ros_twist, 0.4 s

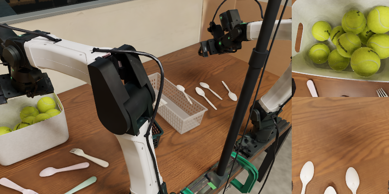R 365 -364 213, 72 -23 -66, -30 -95 0, 91. L 441 394 259, 60 11 -80, -1 -99 -15, 91. Camera -193 437 655, 63 -49 -60, -61 -79 1

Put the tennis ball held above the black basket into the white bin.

right_twist: {linear: {x: 0.000, y: 0.000, z: 0.000}, angular: {x: 0.00, y: 0.00, z: 0.00}}
right_gripper: {position: 0.092}
left_twist: {linear: {x: -0.001, y: -0.001, z: -0.002}, angular: {x: 0.00, y: 0.00, z: 0.00}}
left_gripper: {position: 0.092}
